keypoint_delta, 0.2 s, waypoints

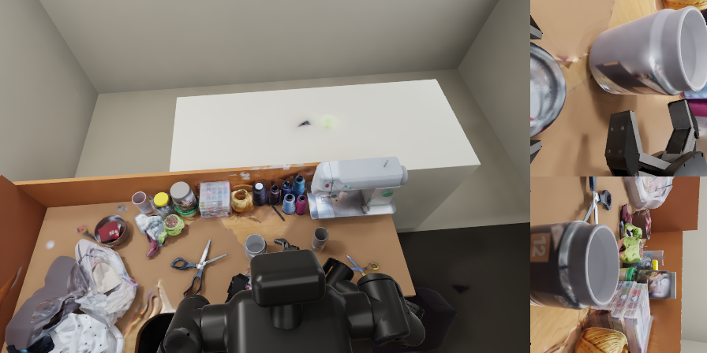R -26 1252 411, -88 25 41, 43 0 91, 106. L -90 1292 302, 35 64 68, 89 1 -46, 85. Camera 1325, -2 85 53, 100 2 0

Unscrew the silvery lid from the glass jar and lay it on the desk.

R501500498503499504499500496 L502508499465500519538501481
